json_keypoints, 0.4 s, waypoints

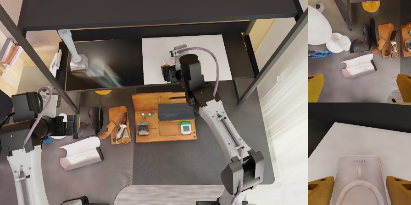R 512 -85 298, 82 25 -52, 29 -96 0, 65. L 276 315 314, 45 -2 -89, 0 -100 3, 94. Camera -3 -4 1089, 41 0 -91, -1 -100 0
{"right": {"points": [413.9, -115.2, 360.5, 499.5, -44.4, 298.1, 524.5, -126.1, 298.3]}, "left": {"points": [222.8, 317.9, 421.7, 276.7, 258.4, 315.8, 276.2, 372.3, 312.9]}}

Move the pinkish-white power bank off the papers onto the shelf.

{"right": {"points": [424.6, 7.3, 356.8, 504.9, 73.6, 293.1, 525.3, 33.6, 293.1]}, "left": {"points": [222.8, 317.9, 421.8, 276.7, 258.4, 315.9, 276.2, 372.4, 313.0]}}
